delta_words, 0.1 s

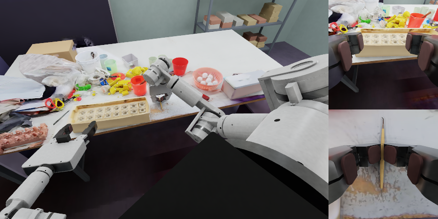R -36 797 802, -8 92 37, 98 0 19, 10. L -402 612 447, -10 42 90, 99 0 11, 102. Base. Head -42 48. Camera 804, -1 74 67, 100 1 0

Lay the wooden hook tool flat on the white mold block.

R right 2 up 3 near 2 tipaway 0 close 1 L right 0 B500500500
